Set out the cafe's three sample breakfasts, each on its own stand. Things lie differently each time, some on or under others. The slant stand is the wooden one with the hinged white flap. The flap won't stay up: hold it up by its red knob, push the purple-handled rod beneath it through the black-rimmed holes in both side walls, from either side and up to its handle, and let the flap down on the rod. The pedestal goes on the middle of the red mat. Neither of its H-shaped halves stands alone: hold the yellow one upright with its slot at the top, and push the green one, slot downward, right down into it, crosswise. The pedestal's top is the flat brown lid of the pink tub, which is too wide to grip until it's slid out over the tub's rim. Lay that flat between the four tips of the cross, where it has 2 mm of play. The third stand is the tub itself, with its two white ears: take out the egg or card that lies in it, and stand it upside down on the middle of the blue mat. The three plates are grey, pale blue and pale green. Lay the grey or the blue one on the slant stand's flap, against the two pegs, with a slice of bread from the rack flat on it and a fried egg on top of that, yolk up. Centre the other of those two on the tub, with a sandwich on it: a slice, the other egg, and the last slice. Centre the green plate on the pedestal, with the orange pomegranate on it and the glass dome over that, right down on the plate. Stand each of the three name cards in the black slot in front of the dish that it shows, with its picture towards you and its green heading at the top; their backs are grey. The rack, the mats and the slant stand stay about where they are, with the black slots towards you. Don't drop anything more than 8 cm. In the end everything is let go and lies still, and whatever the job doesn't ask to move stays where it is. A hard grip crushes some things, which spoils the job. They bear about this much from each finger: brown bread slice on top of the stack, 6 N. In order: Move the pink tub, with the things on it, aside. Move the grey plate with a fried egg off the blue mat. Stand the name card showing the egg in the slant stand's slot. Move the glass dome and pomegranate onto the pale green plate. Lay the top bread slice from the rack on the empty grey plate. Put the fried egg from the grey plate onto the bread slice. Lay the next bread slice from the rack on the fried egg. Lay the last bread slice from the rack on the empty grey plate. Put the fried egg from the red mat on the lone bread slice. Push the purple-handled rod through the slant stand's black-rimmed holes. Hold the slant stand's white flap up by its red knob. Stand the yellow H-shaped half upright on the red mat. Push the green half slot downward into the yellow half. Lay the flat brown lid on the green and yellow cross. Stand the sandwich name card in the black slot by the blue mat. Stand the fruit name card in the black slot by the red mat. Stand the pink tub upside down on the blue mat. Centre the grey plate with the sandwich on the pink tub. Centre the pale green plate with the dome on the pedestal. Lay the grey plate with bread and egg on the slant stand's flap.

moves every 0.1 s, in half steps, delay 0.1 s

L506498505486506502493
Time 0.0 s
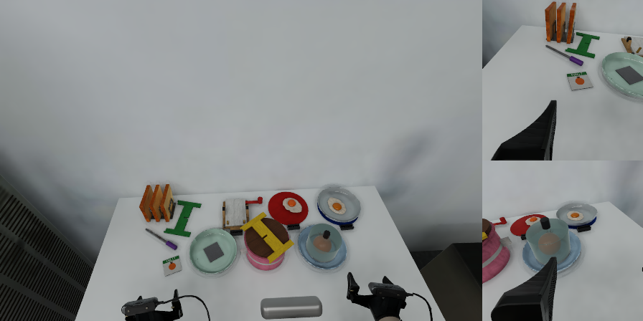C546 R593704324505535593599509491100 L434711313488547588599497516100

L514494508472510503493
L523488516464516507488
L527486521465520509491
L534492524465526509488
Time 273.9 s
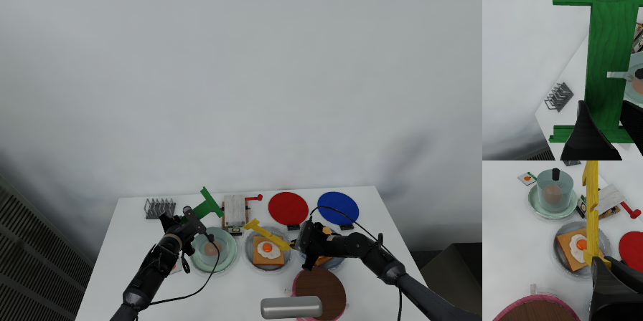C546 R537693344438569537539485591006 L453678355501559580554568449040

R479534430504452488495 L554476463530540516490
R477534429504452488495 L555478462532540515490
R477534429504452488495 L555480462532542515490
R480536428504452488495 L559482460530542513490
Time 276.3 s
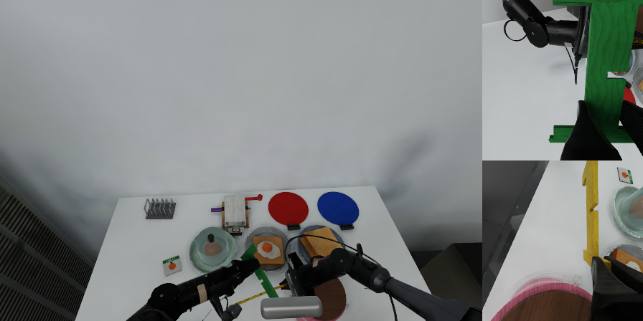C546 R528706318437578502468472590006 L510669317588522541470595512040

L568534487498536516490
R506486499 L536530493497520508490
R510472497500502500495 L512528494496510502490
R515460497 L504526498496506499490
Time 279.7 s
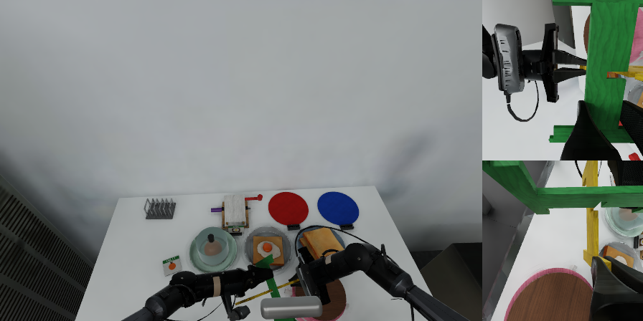C546 R533692316438578503469472591006 L517683317592529525466593517040

L496510502
L496512502
L496512502
L496514502
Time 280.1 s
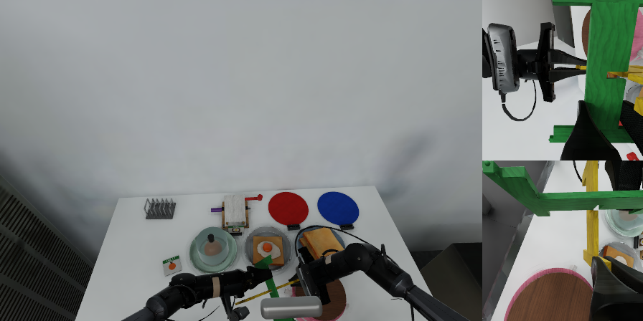C546 R533692316438578503469472591006 L516685317592529525466593517040

L496514502
L496512502
L497506500
hold
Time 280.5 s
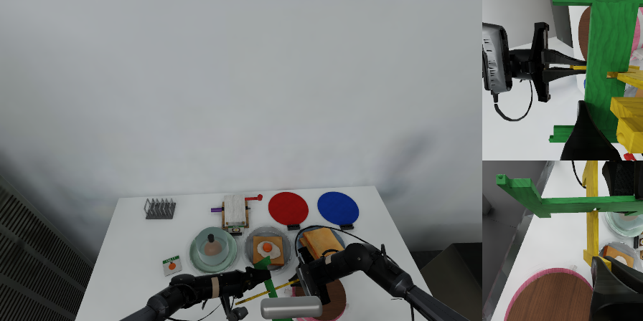C546 R533692316438578503469472591006 L516687317592529525466593517040

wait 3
L500502500
L499504502
L496504502
L496508502
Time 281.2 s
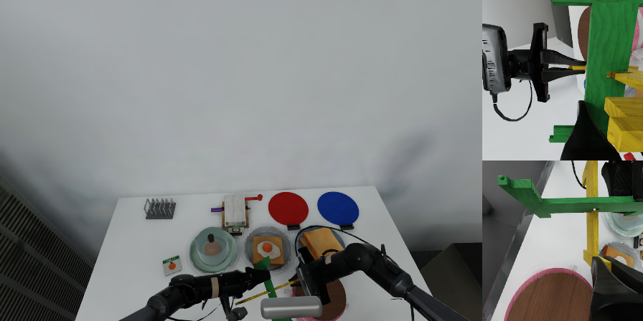C546 R533692316438578503469472591006 L515688317592529525467593517040

L496510502
L496514502
L495514503
L495516503
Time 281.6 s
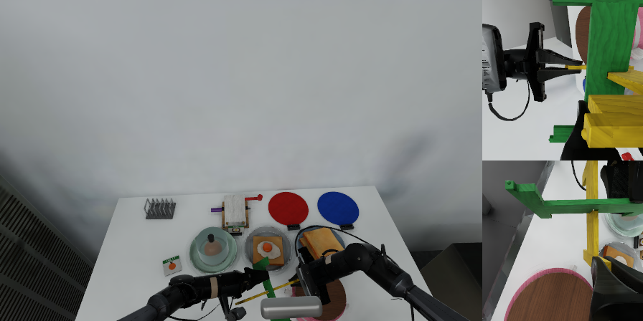C546 R533692316438578503469472591006 L515689318592529525466593517040

L495516503
L495516503
L496512502
L497508500
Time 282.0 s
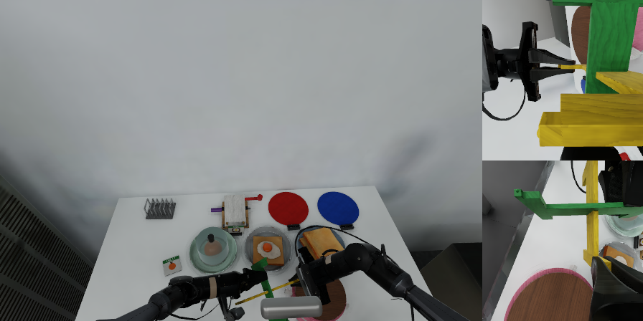C546 R533692316438578503469472591006 L514692318592529525466593517040

L497508500
L497508500
L496510502
L497506500
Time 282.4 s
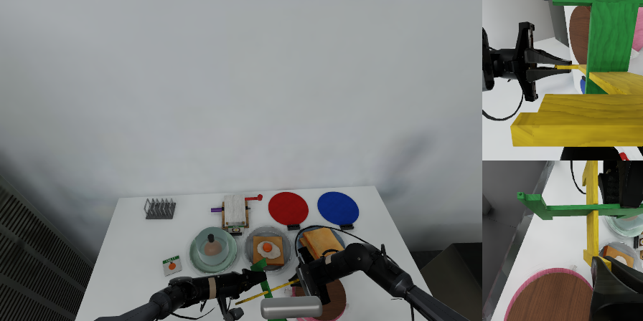C546 R533692316438578503469472591006 L513693318592529525467593517040

hold
hold
hold
L500502500500500500516
L500502500500500500516
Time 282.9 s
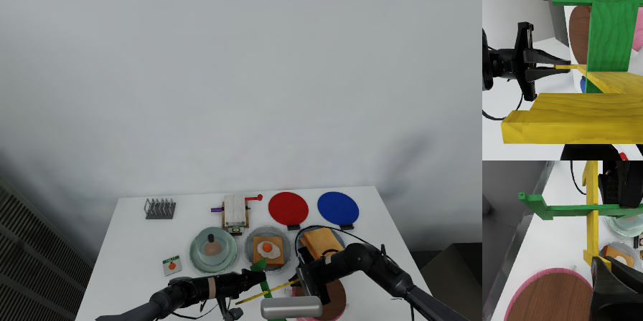C546 R533692316438578503469472591006 L513694319593528525467593517040

L500502500500500500514
hold
hold
hold
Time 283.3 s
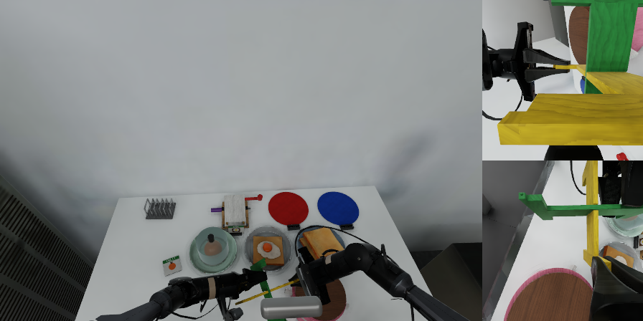C546 R533692316438578503469472591006 L513694319593528525467593517054

hold
L491498495
L481494492
L467490487
L464484482
L466486481
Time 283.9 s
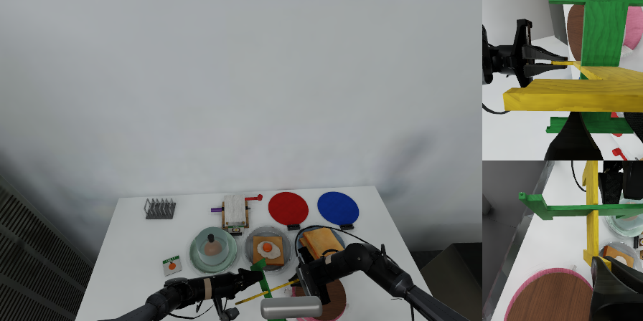C546 R533692316438578503469472591006 L509694319592529526467593516054

L472488483
L477490484
L481490485
L483490486
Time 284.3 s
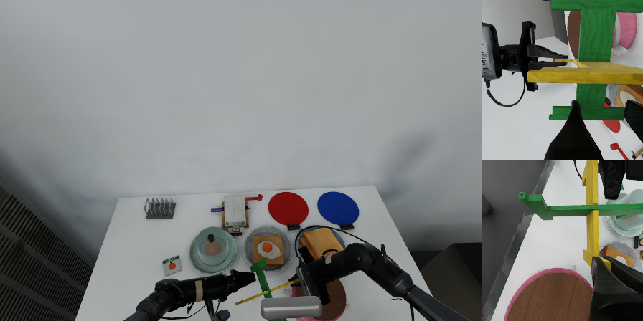C546 R533692316438578503469472591006 L504692317592528526467593516054

L483492486
L483492489
L484492488
L490494490
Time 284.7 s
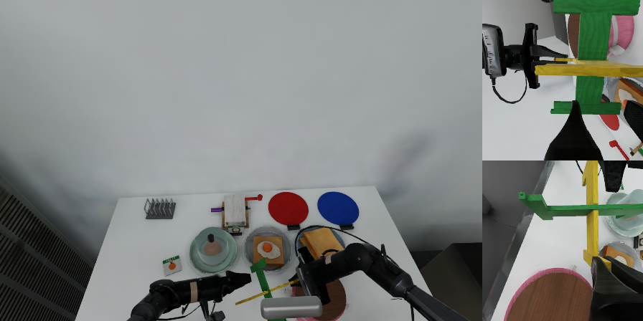C546 R533692316438578503469472591006 L501691316592528526467593516054

L495496491
L498498493
L499498494
L499498494
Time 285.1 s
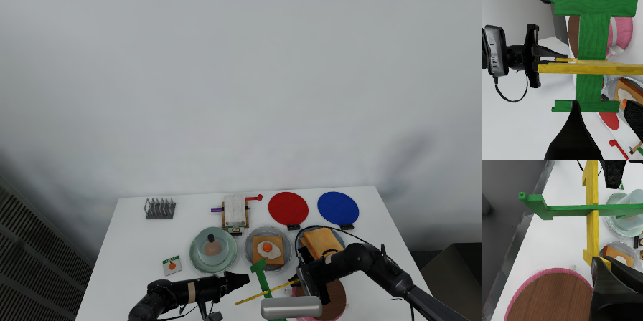C546 R533692316438578503469472591006 L501691316593528526468593516054

L499498494
L499498494
hold
hold
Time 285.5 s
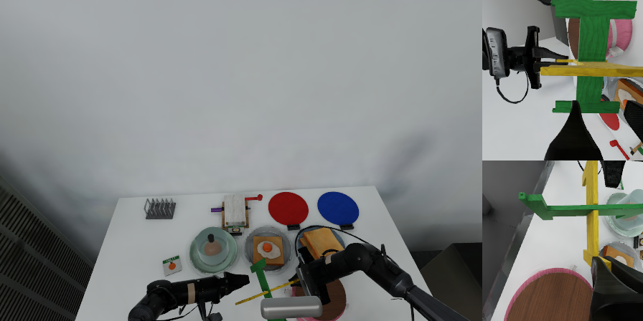C546 R533692316438578503469472591006 L501690315593528525467593517054

hold
hold
L498478522505488497509
L495454542511476493509
L496456545509476495505
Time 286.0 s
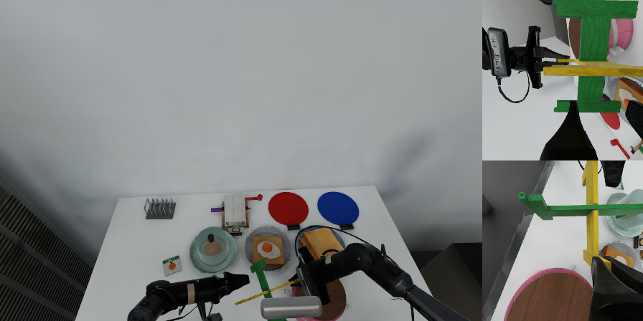C546 R533692316438578503469472591006 L500689316592527527468593517060

L486454550507468491506
L479454552504462488505
R507494526496516499495 L469454552500456484508
R513490551491530498495 L462460552495454484506
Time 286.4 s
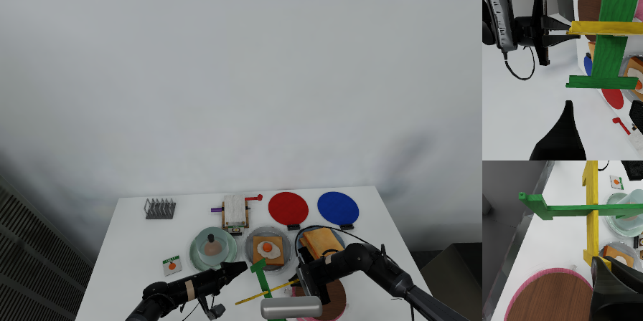C546 R533692316438578503469472591006 L498682322587521544469594516068

R517492572488542499495 L459466546489454481508
R521498580487548497495 L456472544486454479505
R522506583487550497495 L452476539483454476508
R520508584488550496495 L450480537482456478506
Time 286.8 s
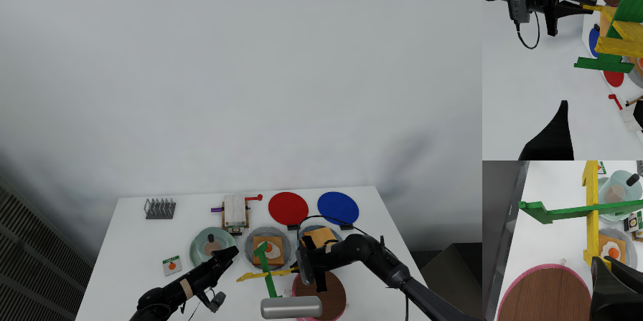C546 R535691326440579511489478597006 L492676329576515563477597505078

R522510586490550497495 L449484533478458476500
R522510586490550497495 L448486531477460474500
R524512587490550497495 L448486528477462474506
R524512587488550499495 L448486528475464473506
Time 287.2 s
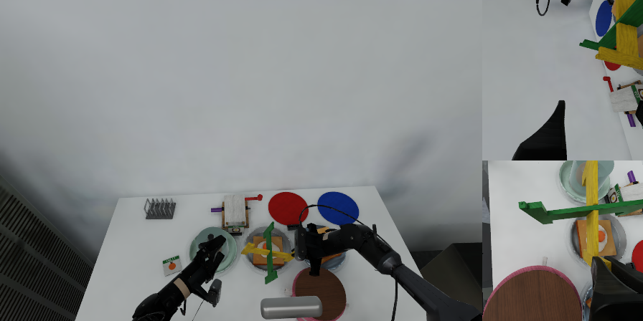C546 R538693339447582520514485598006 L484673334562513577490599491084

R524514587490550497495 L448484525475464473500
R524514587490550497495 L449482523475466470500
R525514588490550497495 L450482522475466470505
R525514588491550498495 L450484519476466469505
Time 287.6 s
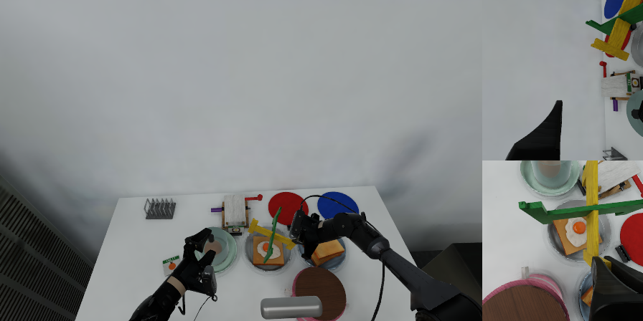C546 R541696352455585527540492591006 L475672338548517586507597477089

R526516587491550498495 L451486517475466470500
R526518587492550497495 L451488515475468470500
R526518587492550497495 L451488515475468470506
R528518588492550497495 L451488515475468470506
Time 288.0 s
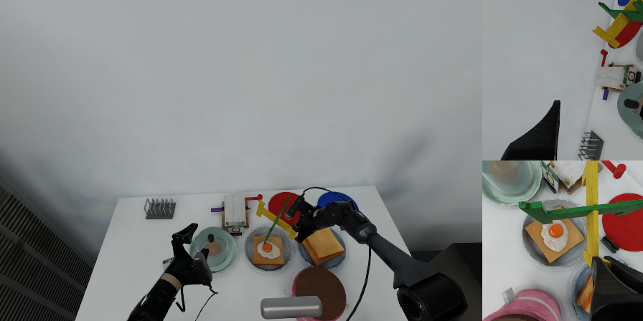C546 R544699365465588532562497578006 L468671340535523591526591467093

R528518588491550498495 L452490513475468467500
R529520586491550498495 L451492510475468467500
R530524582490550497495 L453494509475468467500
R531526580488548496495 L454494507475470467500
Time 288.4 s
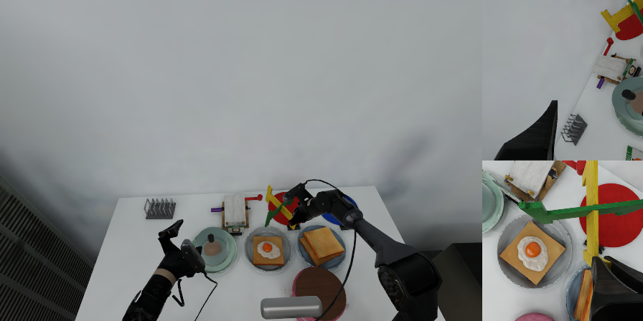C546 R546703379475590535581500558006 L460670342522530593547580462098

R532530579488548496495 L455494506475470467500
R532534579489548494495 L456496504476470469500
R527546559492538497495 L459500504477472472500
R522556540495526496495 L458502505475472470500
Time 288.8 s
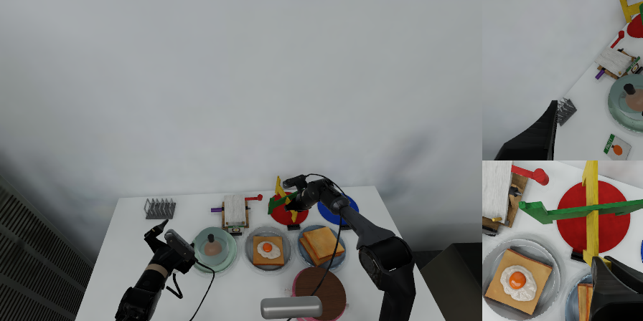C546 R550709392486593534594501535006 L452669342512538592567565464098

R517548521498514496495 L458506505476470469500
R512532517502506497495 L461508505476472469500
R510512513 L460510502477472467500
R508504509 L460508502477470467500
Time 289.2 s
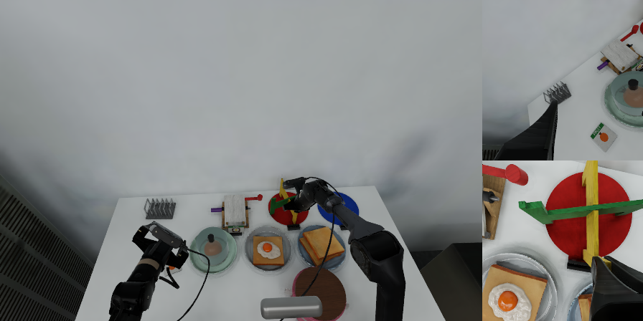C546 R551717395490594532596501528006 L444670343503548588582549471098

R509502505 L462510500477472467500
R510502503 L460510499480472467500
R510502503 L460514496480470467500
R510502503 L461514495481472465500
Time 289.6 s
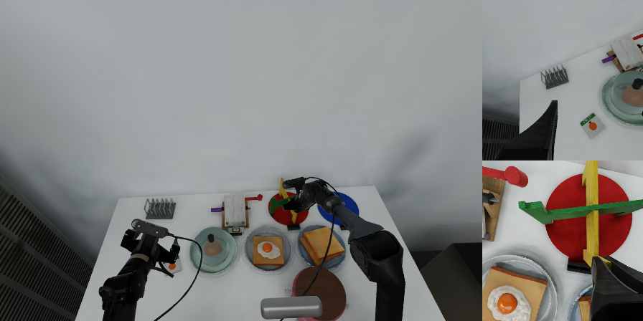C546 R551717395490594532596500528006 L436672342497557582594530483098

R508500503503500500525 L462516493482472468500
R509500502500502500525 L466514491485474471500
R507498501500502500518 L475512493488480476500
L481510495490486480500
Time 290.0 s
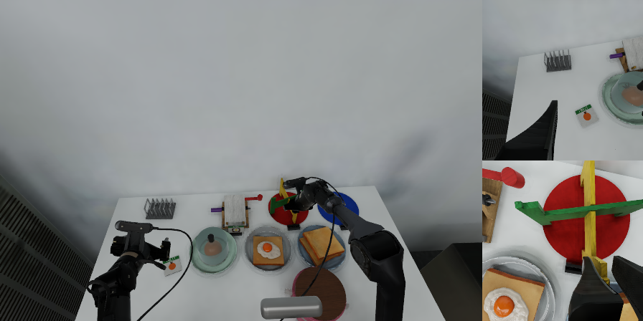C546 R552718396491594533596500527028 L429674340493564576599514497098

L485510496492488484500
L490508497494492488500
L490508497496492489500
L490508497494492488500
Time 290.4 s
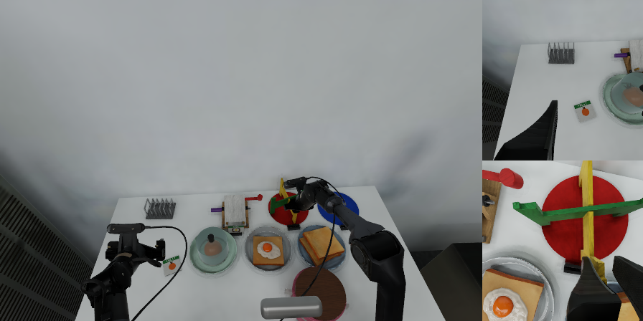C546 R552717396491594534596500527029 L426676339492567574600507505098

L490510497494492488500
L492510497493494489500
L497506500496498492500
L502502504497500495500
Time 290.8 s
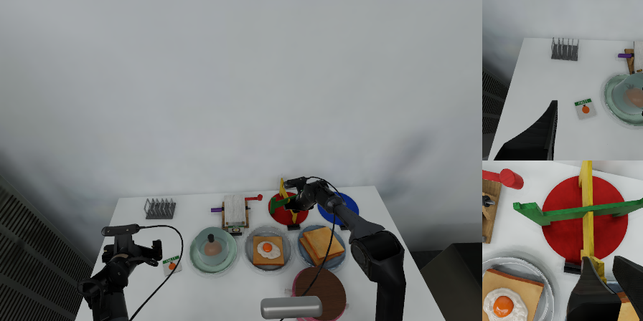C546 R552717396491594534596500527029 L423677337491569572599502511098

L503500505
L505500504
L502500504
L503500502
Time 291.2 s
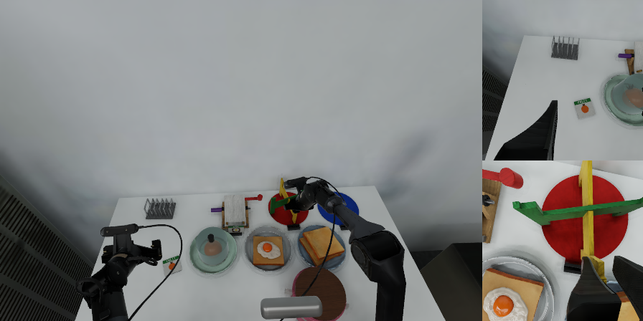C546 R552717396491594533596500527029 L423677337491569571599501512098

hold
hold
hold
hold
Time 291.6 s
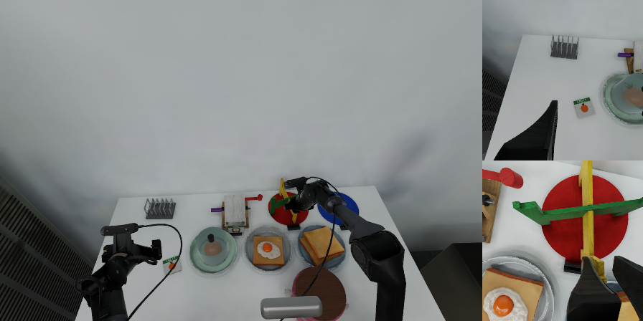C546 R552717396491594533596500527029 L423677338492570571599501511098

R499488494 L530492503510506497500
R500474490 L559484506516512495500
R501464486 L578482508522516492500
R504454478502498501512 L586478501527514488493
R505448471502496501512 L586480496529512485493
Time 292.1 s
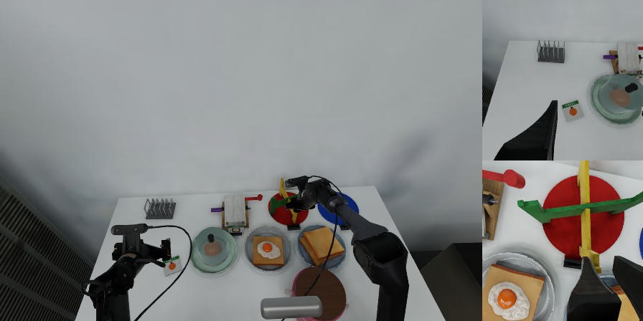C546 R553713394491594533596500526032 L433676339500566575600497503096

R503452470502496501506 L573484494526510483500
R507464452502496504514 L565490492523508480500
R509474433502494507514 L564494489522510479500
R509478431504492508507 L564496489520510478500
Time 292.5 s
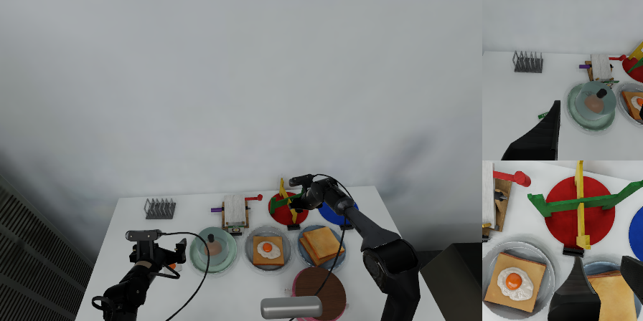C546 R555706387490593534596500527050 L446675338512556582599487494091

R506478431505492509514 L563498488517510475494
R507480429508492509513 L563498488515510474494
R507484432508492509507 L557500489514510475500
R509486431510492510508 L557500486513510474500
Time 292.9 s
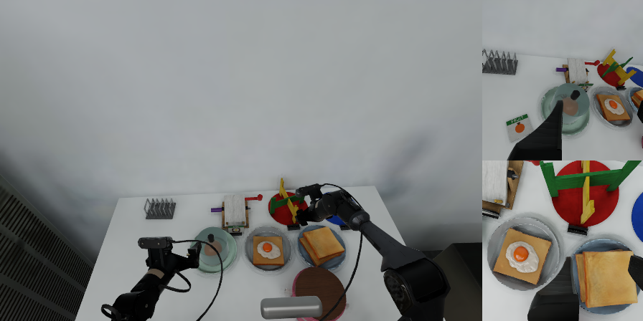C546 R557702374485593535595503531066 L458676336526547584595473486086

R508486428509492512507 L555500485511512473500
R507488432507494511500 L554498483511512473500
R509490431507494511514 L552500482508512473500
R510492429508492509514 L555500482505512471500
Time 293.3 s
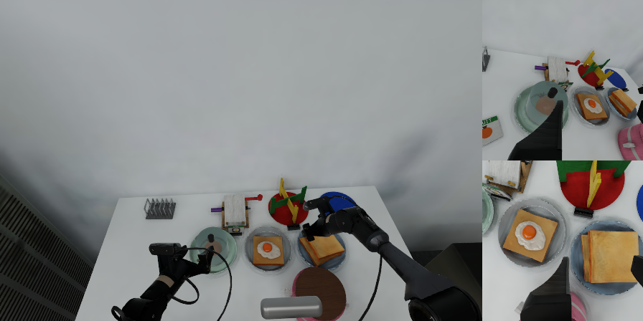C546 R559700360480591537594507535076 L468677334539540583589461477086

R510492432508492509507 L552500482502512471500
R509494431510492510500 L552500479501512470493
R511494427509494512500 L553500478500512467493
R509496431507494511500 L549502480498510470500
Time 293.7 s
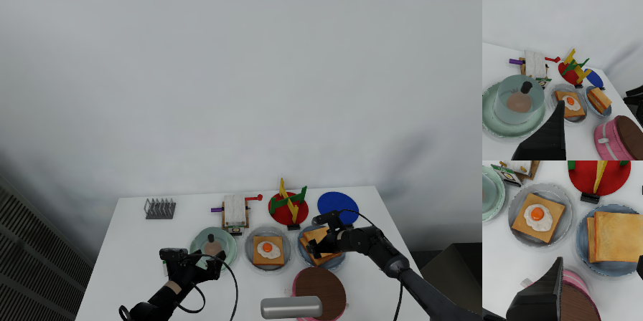C546 R562699347474588539592510539086 L478677330551533579580448470081

R510498429508494509500 L549506480495510471500
R511502425505492509500 L552510479492512471500
R511506425504492508500 L550512481491512473500
R509514423504492508500 L550516481488512473500
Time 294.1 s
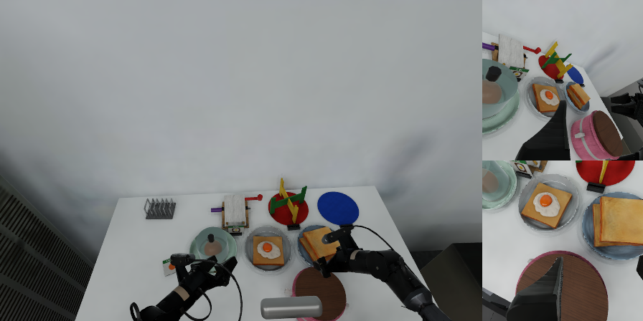C546 R564699334468585542590513542086 L487678326562527574568434468080

R509522423501492508500 L552516479488514476500
R508526428501494508500 L553516478488516476500
R503518454501494506500 L561520471485518473494
R499506479 L570524466479518471494
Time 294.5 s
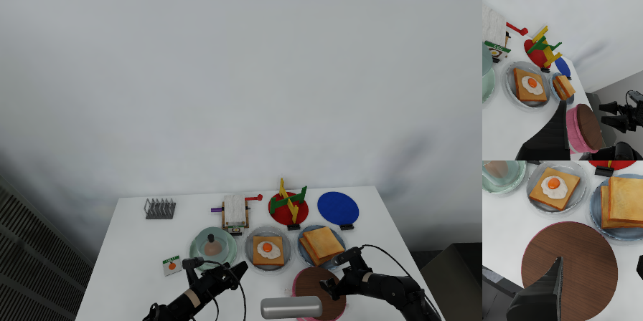C546 R566702322464583543588515545086 L496681323570525567556422471078

R495500496 L552518472486514479500
R496498502 L551518471483514479500
R496498502 L557524466480514477500
R496498502 L546520470485512480500
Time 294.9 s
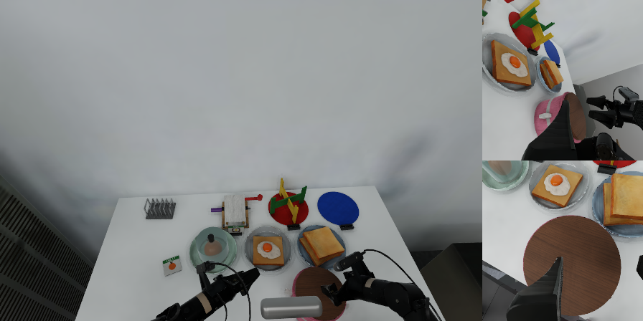C546 R566702320463582543587515546086 L505685319578523559544413477074

R496498502 L549522467482512481500
L552528462476514479500
L542522469481512482500
L539528467478512483500
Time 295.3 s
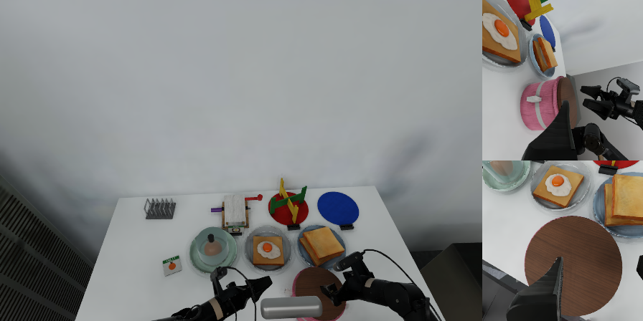C546 R566702320462582543587516546086 L514691314583523551534407487074

L540530462478512486500
L538530461478512486500
L527528465483512489500
L518526471486510492500
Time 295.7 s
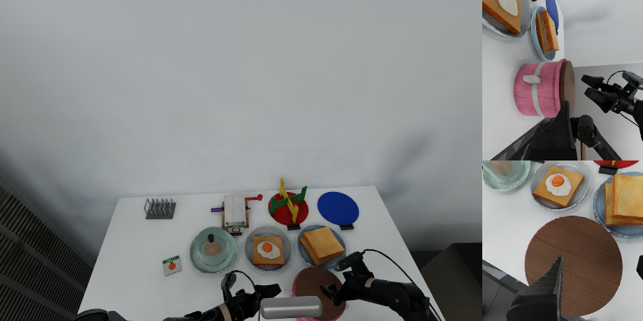C546 R566702320462582543587516546086 L521697309587524544527404499074

L512524471488510496500
L510520475491508495500
L507516478492506497500
L506514479495506496500
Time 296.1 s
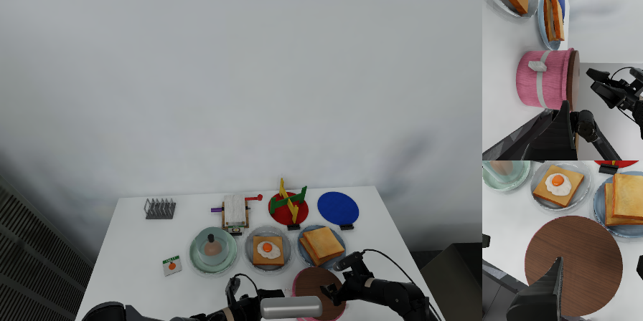C546 R566702320462582542587516546086 L523701306588526539525403506074

L505512481495506496500
L504512482495506496500
L502512481494506498500
L501508483497506498500
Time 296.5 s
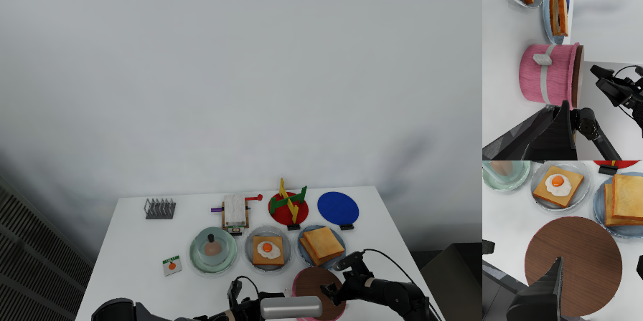C546 R566702320462582543587516546086 L524703305589526538524404510074

L500504484
L500500487
L499498489
L499498489
